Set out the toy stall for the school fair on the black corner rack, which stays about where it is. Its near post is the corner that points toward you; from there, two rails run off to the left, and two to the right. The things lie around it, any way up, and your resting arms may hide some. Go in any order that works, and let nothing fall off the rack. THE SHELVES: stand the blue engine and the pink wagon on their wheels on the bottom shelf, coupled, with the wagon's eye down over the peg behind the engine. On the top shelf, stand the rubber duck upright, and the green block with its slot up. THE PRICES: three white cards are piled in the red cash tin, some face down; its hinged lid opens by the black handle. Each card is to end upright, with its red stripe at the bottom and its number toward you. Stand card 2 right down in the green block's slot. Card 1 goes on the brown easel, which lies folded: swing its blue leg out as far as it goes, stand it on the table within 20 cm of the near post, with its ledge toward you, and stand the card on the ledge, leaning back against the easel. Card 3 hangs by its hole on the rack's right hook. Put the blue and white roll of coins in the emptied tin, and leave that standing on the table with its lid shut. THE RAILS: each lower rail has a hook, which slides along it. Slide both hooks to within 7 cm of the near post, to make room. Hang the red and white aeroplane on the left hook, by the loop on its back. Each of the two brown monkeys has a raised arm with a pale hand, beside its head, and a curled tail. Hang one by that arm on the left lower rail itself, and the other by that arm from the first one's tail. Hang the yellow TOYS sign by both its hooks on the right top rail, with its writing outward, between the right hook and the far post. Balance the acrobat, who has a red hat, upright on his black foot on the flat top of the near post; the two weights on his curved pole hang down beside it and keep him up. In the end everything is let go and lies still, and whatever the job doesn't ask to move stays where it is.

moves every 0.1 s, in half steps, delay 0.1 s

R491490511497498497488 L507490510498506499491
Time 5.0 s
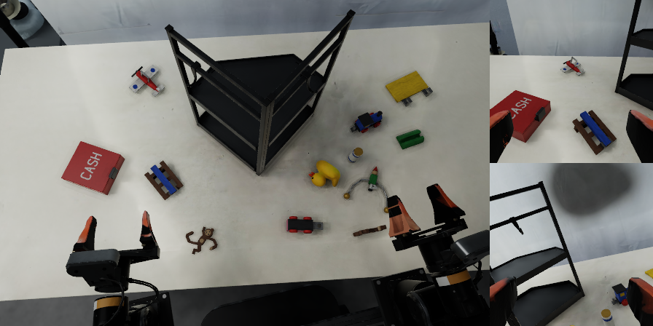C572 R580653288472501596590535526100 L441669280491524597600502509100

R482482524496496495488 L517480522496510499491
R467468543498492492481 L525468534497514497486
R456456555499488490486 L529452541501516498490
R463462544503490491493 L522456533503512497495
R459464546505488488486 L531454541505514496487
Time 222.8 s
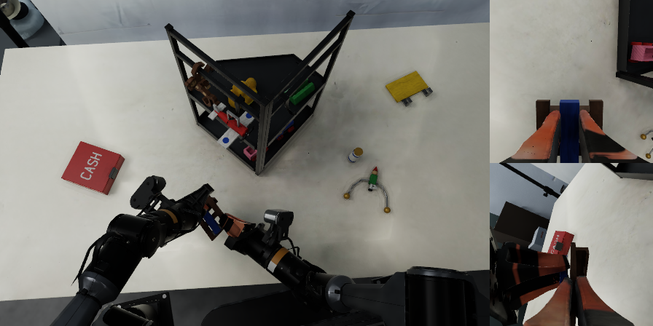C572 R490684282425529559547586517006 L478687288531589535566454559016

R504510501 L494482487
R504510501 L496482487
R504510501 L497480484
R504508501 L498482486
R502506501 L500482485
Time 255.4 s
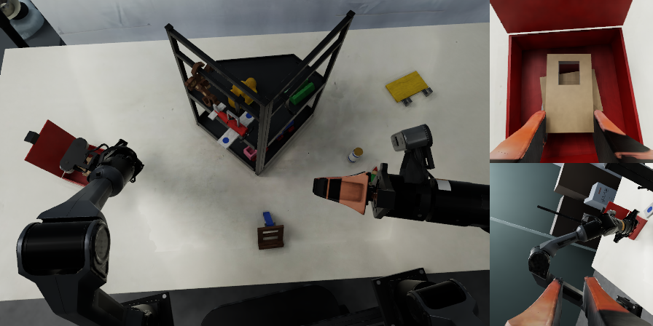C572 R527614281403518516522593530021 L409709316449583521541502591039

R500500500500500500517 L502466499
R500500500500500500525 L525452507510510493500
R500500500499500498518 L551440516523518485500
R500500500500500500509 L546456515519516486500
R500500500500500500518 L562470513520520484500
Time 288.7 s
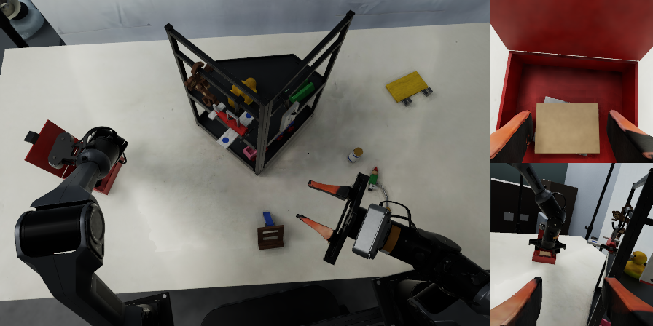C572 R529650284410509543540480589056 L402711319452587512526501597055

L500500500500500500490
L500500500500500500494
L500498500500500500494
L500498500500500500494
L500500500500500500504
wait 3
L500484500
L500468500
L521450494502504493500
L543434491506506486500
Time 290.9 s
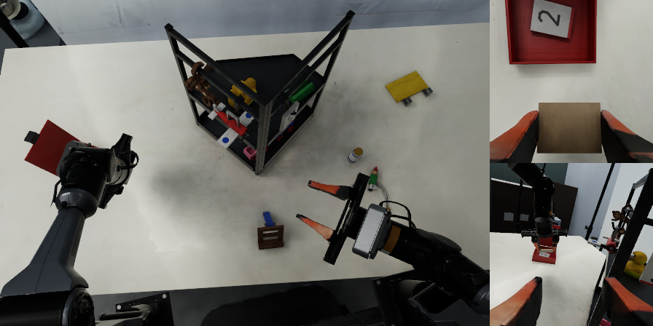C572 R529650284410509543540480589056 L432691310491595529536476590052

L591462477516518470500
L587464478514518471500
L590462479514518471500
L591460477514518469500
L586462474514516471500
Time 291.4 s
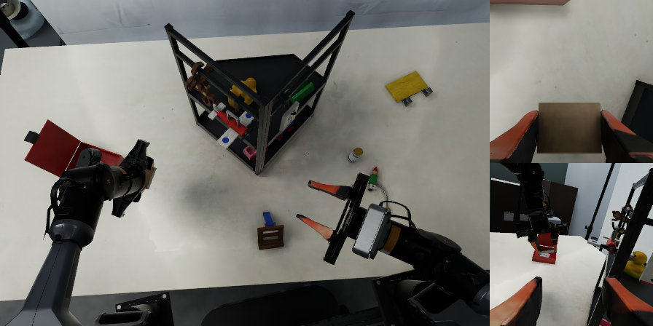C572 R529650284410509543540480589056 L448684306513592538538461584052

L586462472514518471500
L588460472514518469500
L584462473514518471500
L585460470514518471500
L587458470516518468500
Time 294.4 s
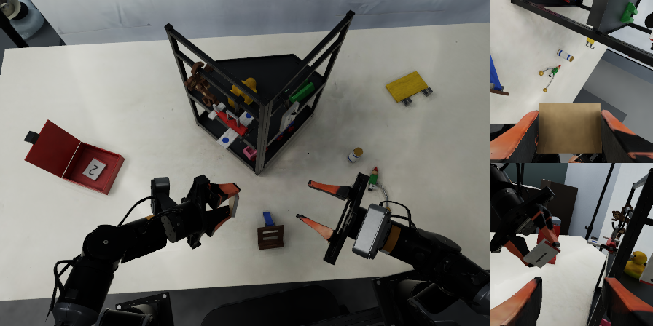C572 R529650284410509543540480589056 L497659287577546543519418554052

L502496499
hold
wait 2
R488512508512496492500 L497506505488492495500
R475522514526492484500 L495514512474486491500
R464526519539490478505 L491520517462480486500
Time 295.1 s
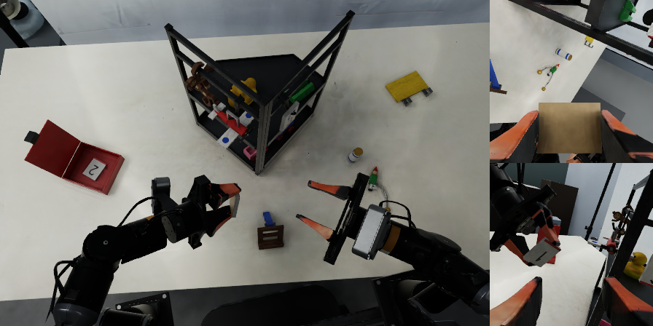C572 R528651284410511542538474589056 L498659287577546543516419557052

R461526522544490479505 L488526522457476484500
R459526525544492479505 L488526524456476484500
R459526525544492480500 L488524524456476484500
R459528523544492480500 L488524524457476482500
R459530523544492480500 L488524522457476482500
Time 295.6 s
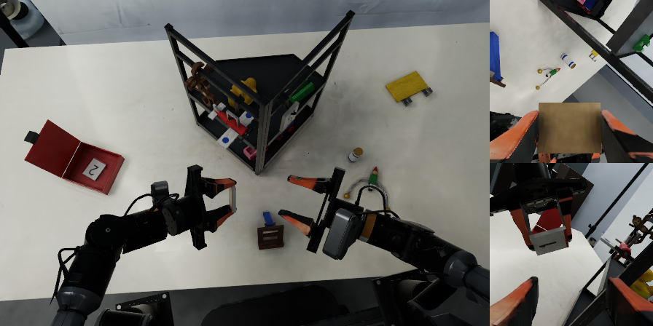C572 R520659288409516539524444579062 L496664291575550542498438578052

R457530523544492480500 L490524522457476482500
R457532525544492480500 L490524522455476482500
R457534523546492480506 L489524520456476484500
R457536523546492480506 L487524520456476484500
R456538521545492482505 L489524520457474482500
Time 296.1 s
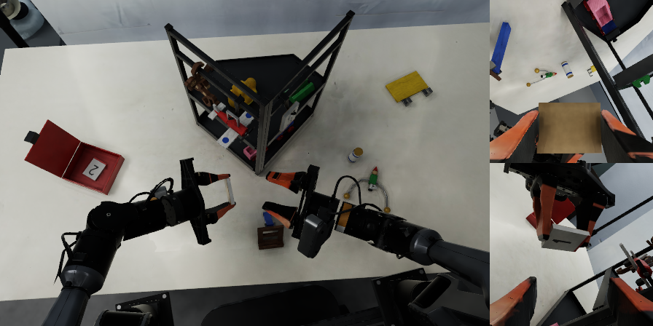C572 R512667293409519537508420560068 L494669294574554540479462590051

R458538521545494482500 L489526518457476482500
R458538521545494482500 L489526518457476484500
R462534520541494484500 L488522516460478485500
R472524517532496488500 L491518513467482487500
R484512509517498495500 L491518513467482487500
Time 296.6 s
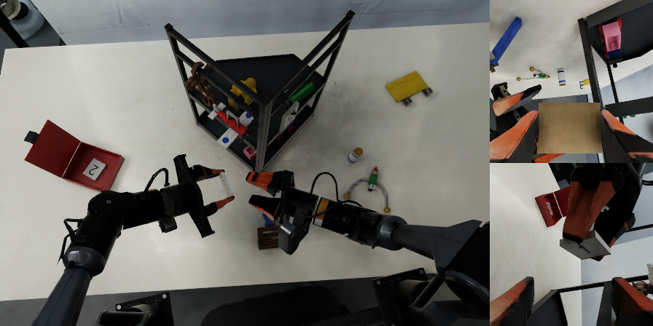C572 R504676296410521538493407535070 L492674297573556538462488592051

R492502507508500500500 L489522514464478484500
R495498504 L491516511471482488500
R495498504 L493516511471484488500
R495498504 L493516511471484488500
R497498503 L493516511469484488500
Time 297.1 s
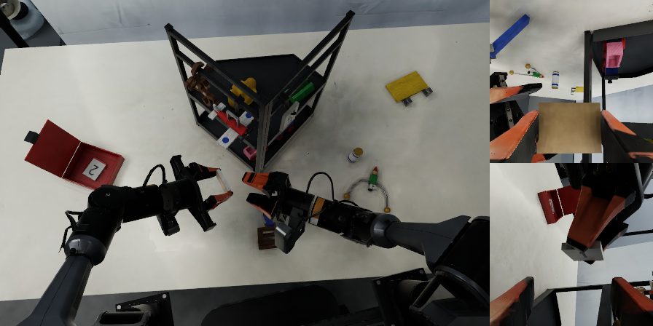C572 R503676296410521538492406532070 L491677298573558536452507588051

R497498503 L493516511469484488500
L493516511469484486500
L490518509469482486500
L493514506476486490500
L495508504486492494500
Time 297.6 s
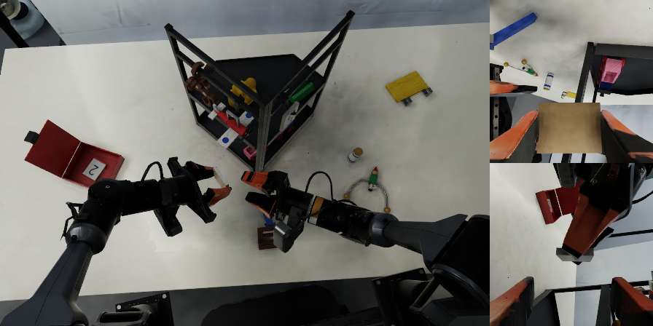C572 R503676297410520539493406532070 L489680300573559534444524579051

L497504503493496496500
L497504503493498496500
L499504502493498496500
L499502502495498497500
hold
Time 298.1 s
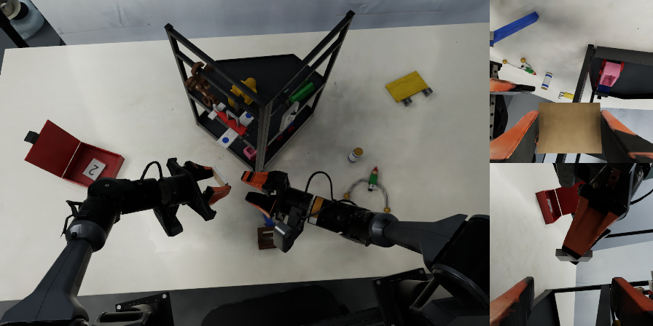C572 R503676297410520539493406532070 L489680300574559533443527578052

hold
hold
hold
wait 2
R487502504
R473504508501502502500
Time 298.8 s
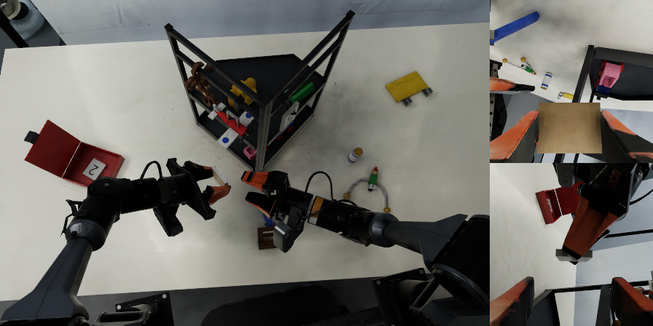C572 R503676297410520538493405532070 L489680300574559533443528578052

R464506511
R462508513
R476506511502502499500
R480508510
R482510510
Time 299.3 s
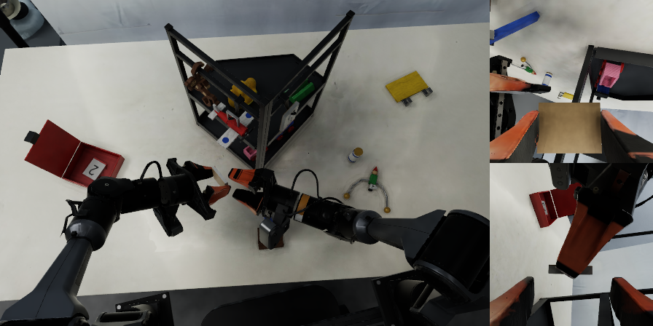C572 R496676299410517539495405530070 L489680300574559533443528578052

R480510510
R486510508
R488510508
R488510508
R485508507
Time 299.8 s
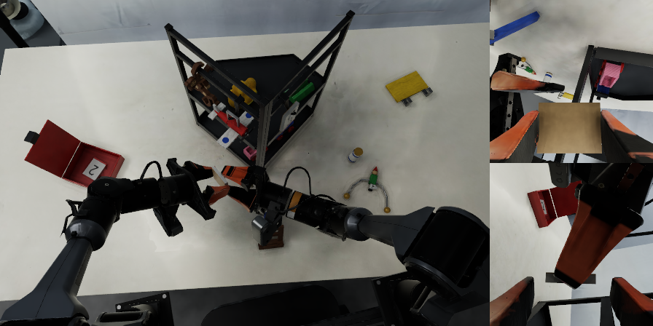C572 R492677301410517539495405530070 L489680300574559533443528578052

R487508506
R493508504
R497508503
R501508502
R501506502
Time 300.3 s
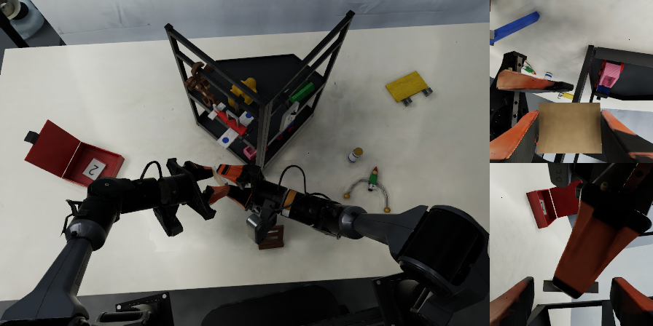C572 R490678301410517539495405530070 L489680300574559533443528578052

R502506501
R502506501
R502504501
hold
hold
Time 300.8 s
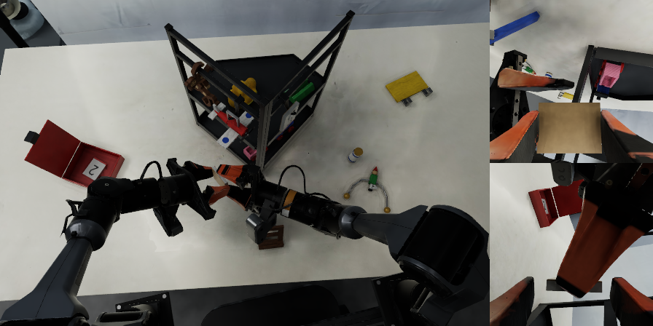C572 R490678301410519540494405531070 L489680300574559533443528578052

hold
hold
hold
R499498498499500502463
R499500498499500502463
R500500500499500502478
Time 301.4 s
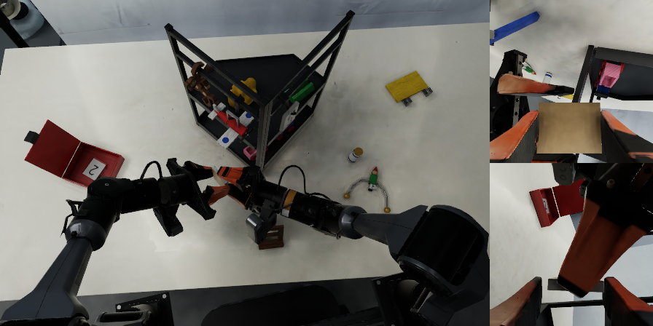C572 R490678301410519540494405531040 L489680300574559533443528578052

R500500500500500500494
R500500500500500500494
R500500500500500500494
R500500500500500500504
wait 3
L500500500500500500517
L500500500500500500517
L500500500500500500511
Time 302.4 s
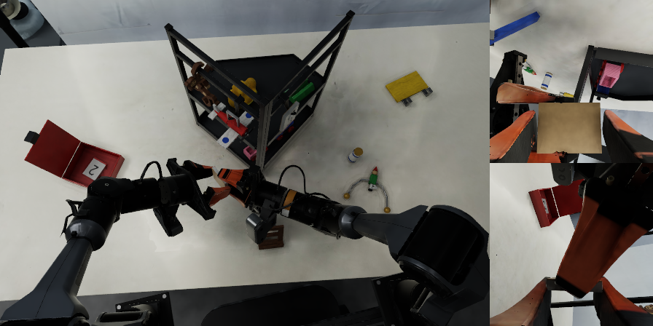C572 R490678301410519540494405531039 L489680300574559533443528578067

hold
hold
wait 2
L493494496
L483488493
L476480488
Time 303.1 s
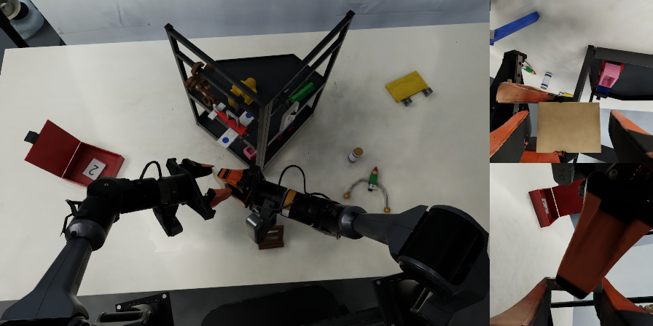C572 R490678301410519540494405531039 L488680300574559533443528577068

L470474482
L457462475
L447456468
L461468474
L482484480
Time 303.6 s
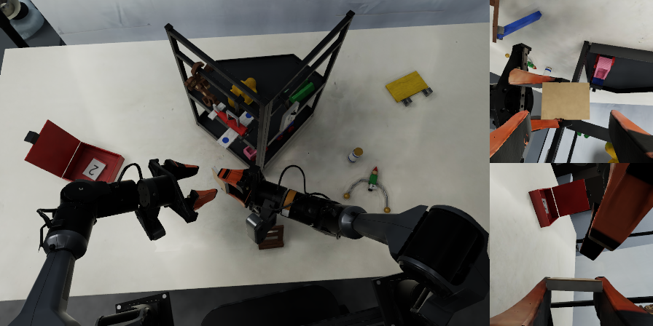C572 R490678301410519540494405531039 L480673297574558534442528577068

L495496489
L498498494
L498498494
L500500494
L501500496
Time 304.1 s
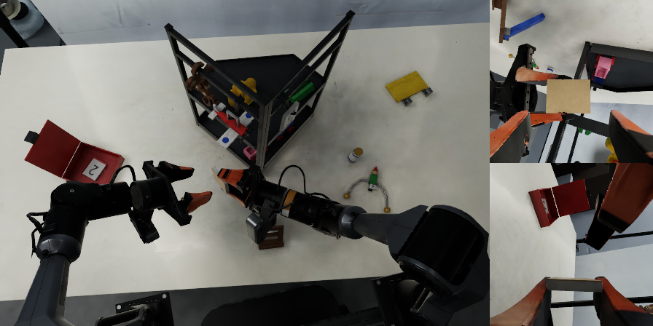C572 R490678301410519540494405531039 L479672296574558533443528577068

hold
hold
hold
R493498492483504499500 L485518505503508516500
R485494486468508497500 L468534512507516529500
R485494484457512494500 L453544516510522539500
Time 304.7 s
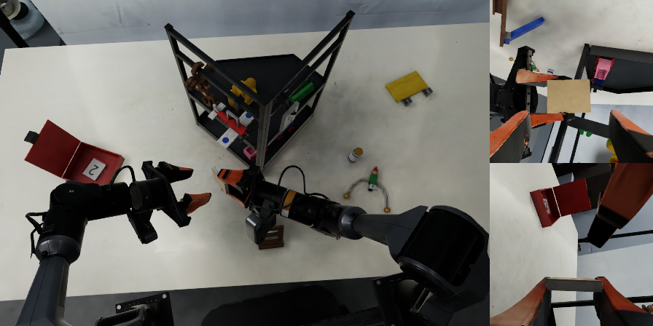C572 R490680300411523539493408538039 L477673296571562532444524579068

R485488486453514495500 L444552521511526543500
R492490486452516493500 L439552520511528543500
R496494487452518493500 L437552519511530543500
R502496485452520493500 L433550520509530543500
R504498484452520493500 L429548521509532543500
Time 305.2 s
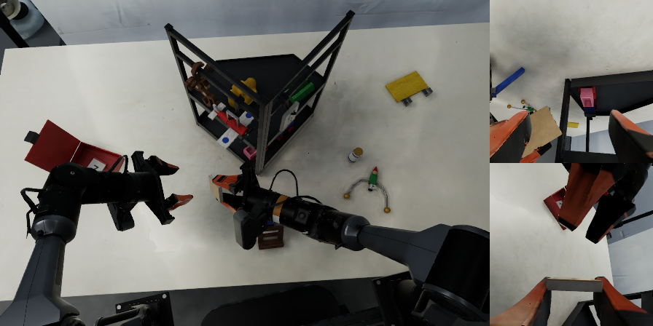C572 R488680296417541539494425566039 L465682299557579523457504590068

R507498483455522495500 L427544522508532541500
R510496484455522495500 L427542520506534542500
R512496484457524494500 L425540520506534542500
R514496483457526494500 L423540523506534542500
R515498479460526493500 L421538524506536542500
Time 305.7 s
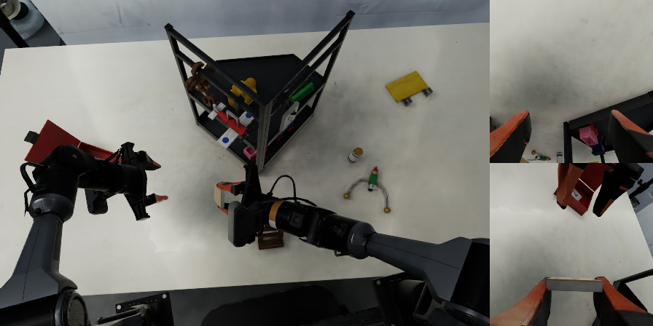C572 R490681293426557536505451587039 L451688302538591516479492597068

R516500478462526493500 L422538525506536540500
R518500476462528493500 L423534527504536541500
R518500476463532494500 L423534527504538541500
R519500473465534494500 L421530530504538541500
R518500470465536494500 L422530532504540541500
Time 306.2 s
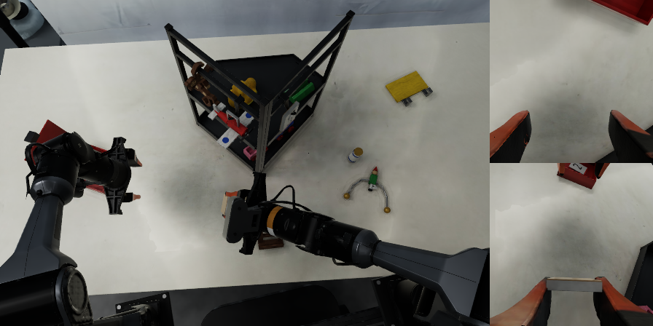C572 R494683287437570533522476595039 L435694305516598510505489599068

R520500469469540495500 L422528534502540541500
R520500469473540493500 L420526534502540541500
R520500469475540493500 L421524536501540539500
R522502468477540492500 L420520539501542539500
R521502466477542494500 L422518540501542539500
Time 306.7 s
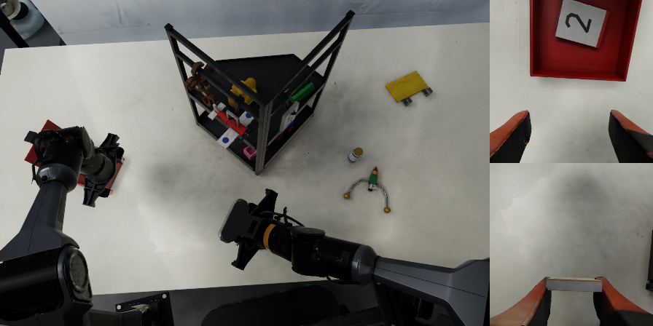C572 R498686278450581532547495588039 L419698310492599508532495595068

R523504466479544494500 L420516541499542540500
R525504465482544495500 L447512531500530527500
R528504467482546495500 L471508523500518515500
R531508472483546493500 L490506516502510506500
R534510475485546492500 L498504513502506501500
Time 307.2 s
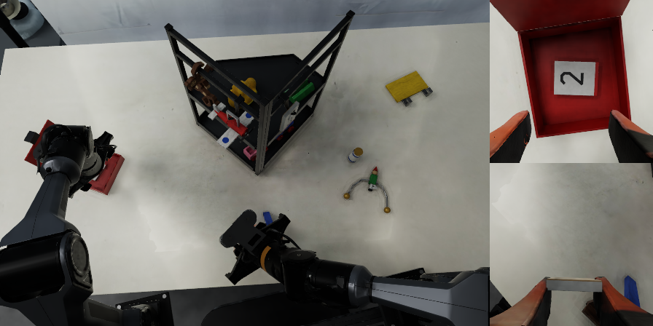C572 R502688269463587532572505569039 L410700314478597509547502588068

R540516482487548491500 L499506511
R546524486486550489500 L497506511
R551528495488550489500 L498504509
R552530501490550488500 L499502504
R539522505495534489500 L499500502
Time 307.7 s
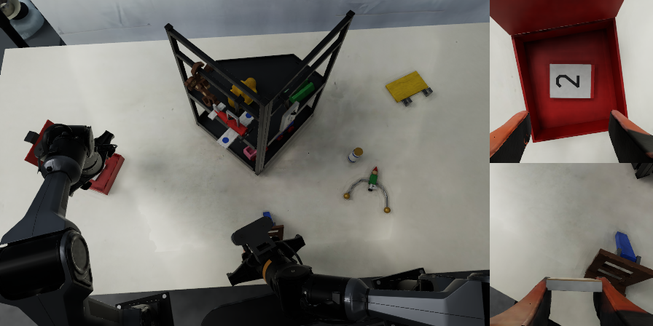C572 R509692266478592533591507541039 L410700315478597511549501587068

R537522506497528489500
R538522507497526489500
R531518507499520490500
R529520508499518490500
R528520510499516490500
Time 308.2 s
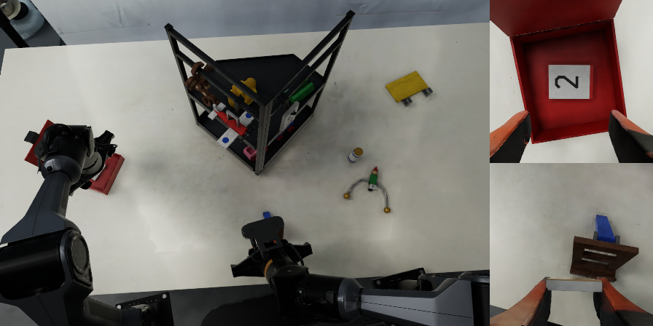C572 R513695266486593533597506525039 L410700315478597511550501587068

R528520510500514492500
R527518513500514492500
R527518515500514492500
R525518515500514492500
R525518515500514492500
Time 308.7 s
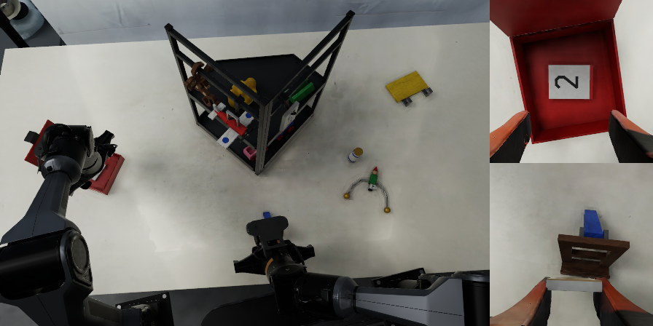C572 R516698267490594533598504518039 L410700315478597511550501587068

R522514512500510492500
R520510511502506493500
R517506509502504493500
R515504508502504493500
R513502509502502493500
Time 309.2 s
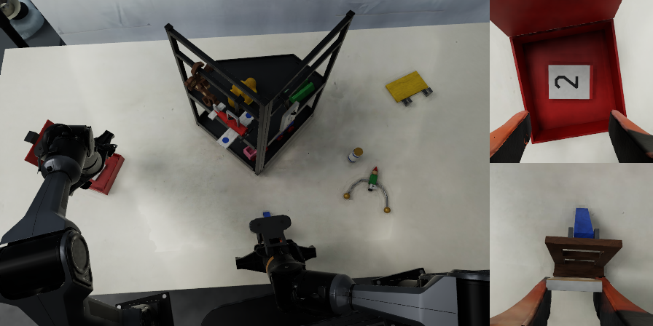C572 R517700267492594533599503514039 L410700315478597511550501587068

R513502509502502493500
R511500509
R506500507
R504500505
hold
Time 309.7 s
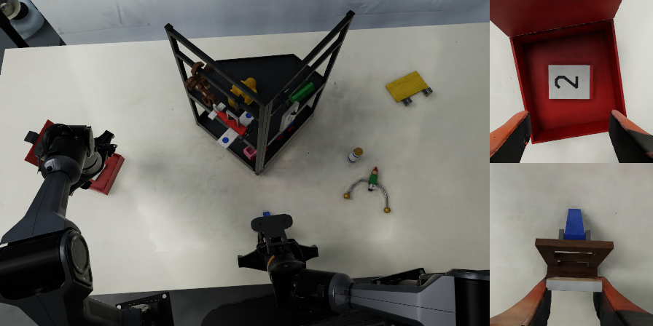C572 R519700268496594533599500513039 L410700315478597511550501587068

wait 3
R497498503498500501500
R495498504
R493500506
R495504506
R497506505
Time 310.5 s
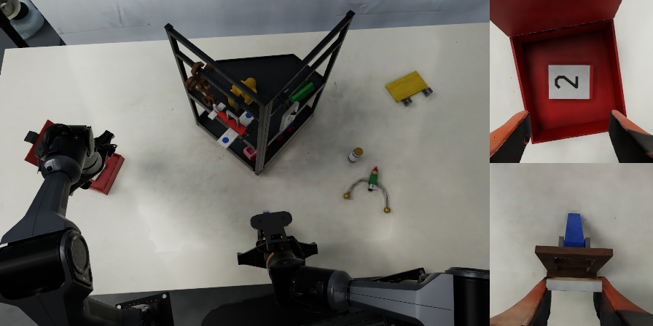C572 R518700270496594533599500513039 L410700315478597511550501587068

R496508507
R493508506
R490508503
R491510498
R491510497
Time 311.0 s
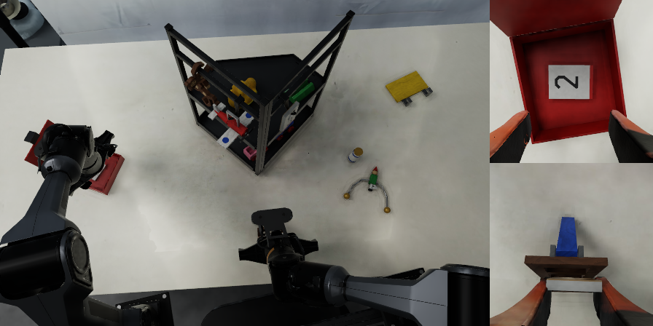C572 R519702271498594533599498512039 L410700315478597511550501587068

R492512494
R494514493
R496512493
R498508492
R496504493
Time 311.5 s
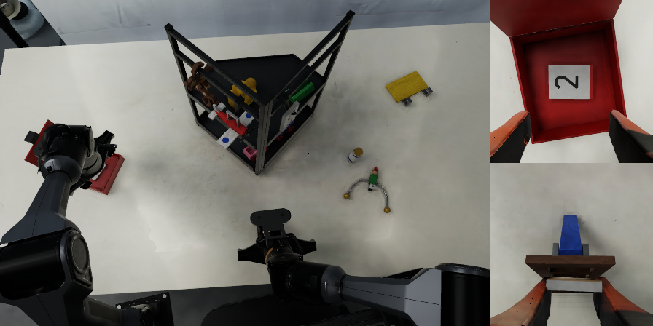C572 R519703271497594533599499512040 L410700315478597511550501587068

R496504493
R496504493
R496504493
R498504494
R499502496
hold
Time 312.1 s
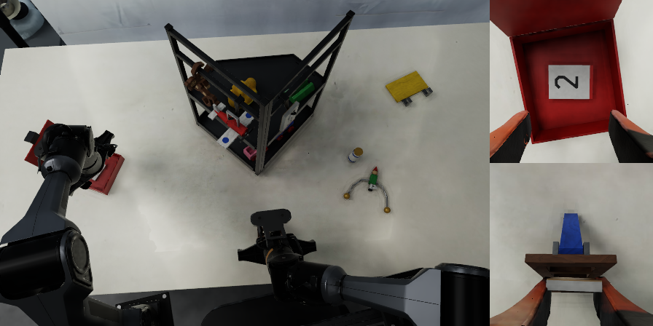C572 R519704271496594533599500512040 L410700315478597511550501587068

hold
R499500498498500501517
R499500498498502501517
R499500498498500501511
hold
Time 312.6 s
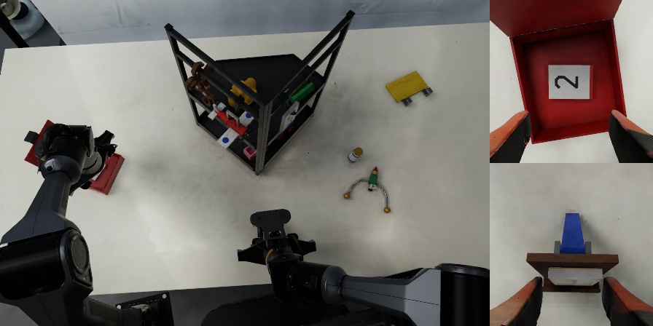C572 R518704271496594533599500512056 L410700315478597511550501587068

hold
hold
hold
R501490496
R500480494
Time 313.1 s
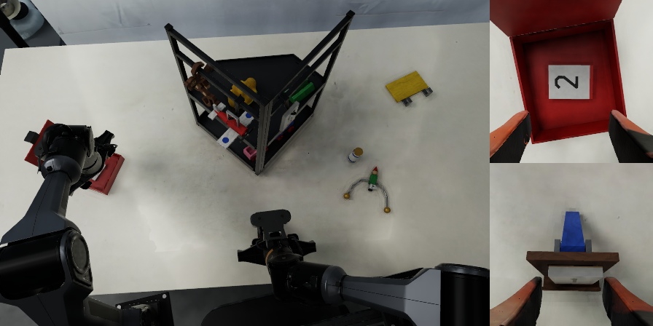C572 R518704271496595532599500512056 L410700315478597511550501587068

R501466489
R500452487502502501500
R501434483
R502420479
R504440484
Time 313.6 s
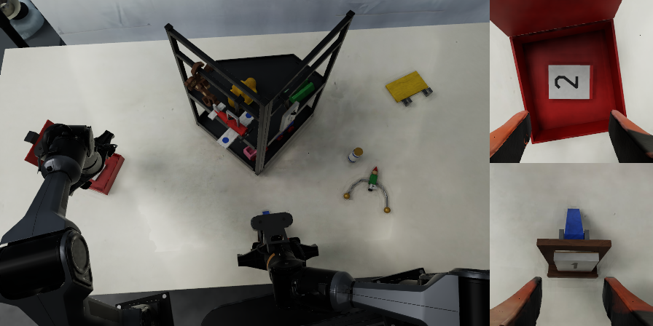C572 R518696267495595532599501512056 L410700315478597511550501587068

R504464493
R502484499
R501490502
R499490502
R499490502
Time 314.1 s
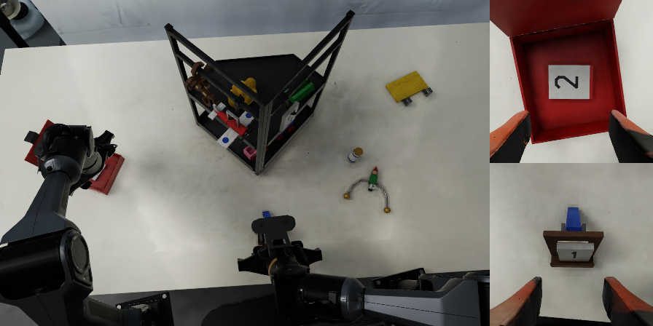C572 R519692266496595532599500512056 L410700315478597511550501587068

R498492501
R500494500
hold
hold
hold
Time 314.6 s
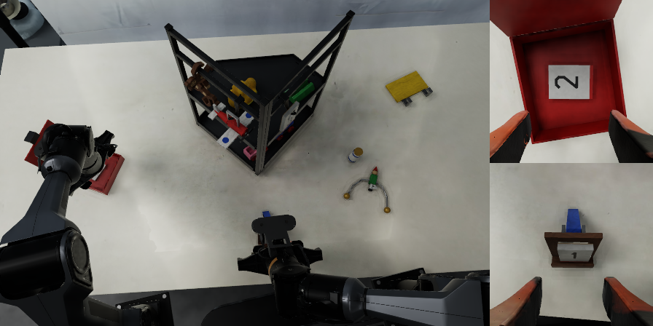C572 R519691266496594533599501512056 L410700315478597511550501587068

hold
L492514507
L483528511
L477538515
L475538516
L481528512
L486524510
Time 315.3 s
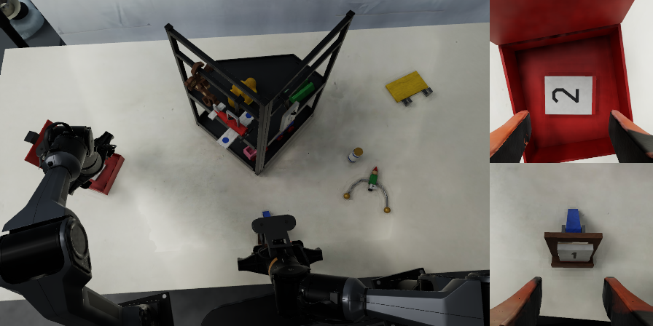C572 R519691266496594533599501512056 L407707317479597510550502587068

L490520509
L492520507
L492518507
L493512504
L495512504
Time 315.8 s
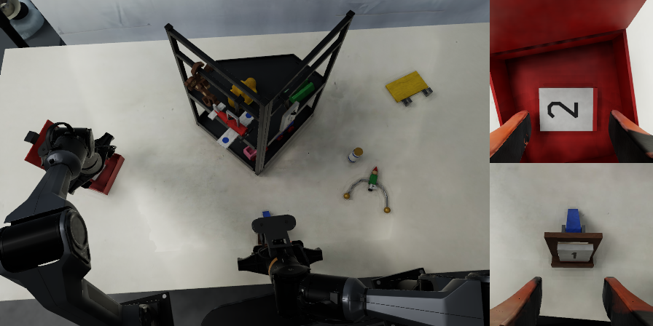C572 R519691266496594533599501512056 L405711318479597510550502586068

L495514504
L495516504
L494514502
L496508501
L498504499
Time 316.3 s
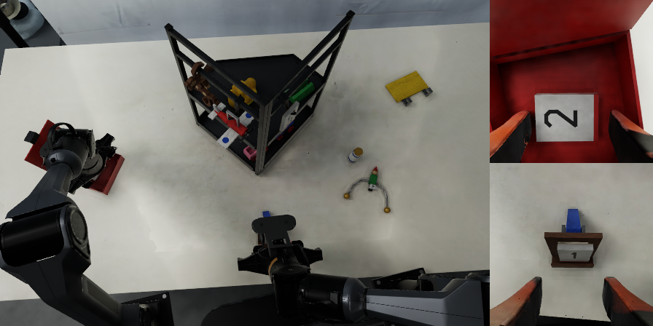C572 R519691266496594533599501512056 L405713319478597511551502586068

hold
hold
L499502498500498500477
L499502498500498500477
L499502498500498500489
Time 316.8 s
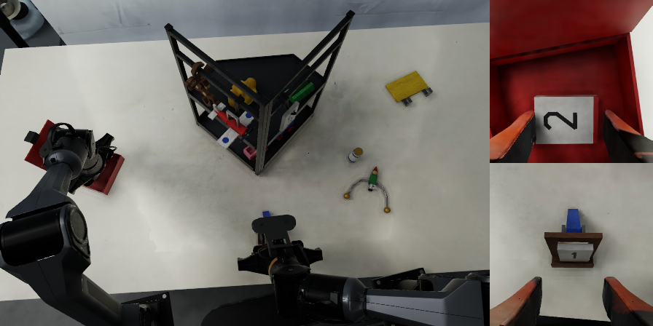C572 R519691266496594533599501512056 L404713319478597511551501586051

L499502498499500498495
L501502498499500498495
L501502498500500500495
L501502498500500500505
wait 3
R522488516 L502486499
R545474530502502499500 L502472499
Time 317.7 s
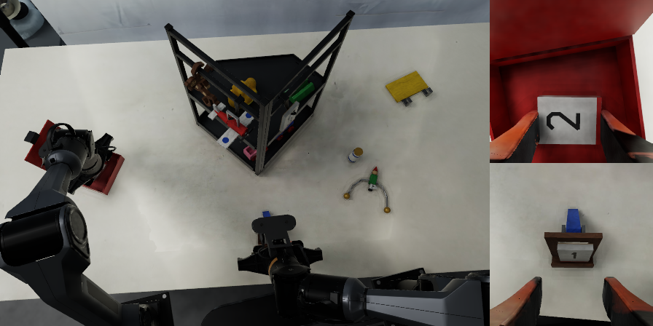C572 R519690266495594533599501512056 L404713319478597511550501587051

R544478529 L501472498
R555478531 L506458498
R563478537501502498500 L512446498500502500500
R575472542501504498500 L516436499502504501500
R555482530 L512448505
